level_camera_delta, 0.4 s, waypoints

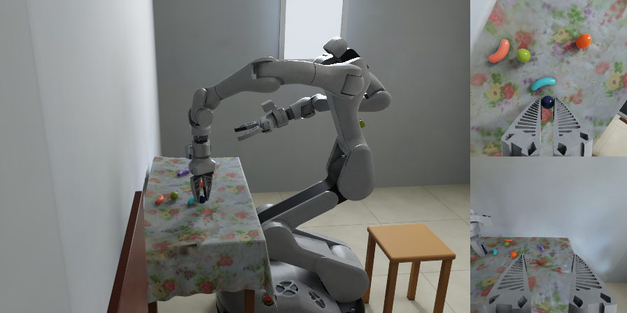R 15 639 2056, -93 36 -10, -11 -1 99, 119. L -131 780 1660, 0 100 0, 81 0 59, 31. Camera 811, 0 34 94, 100 0 0

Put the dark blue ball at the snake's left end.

R500500500500500500501 L500508500500501499497
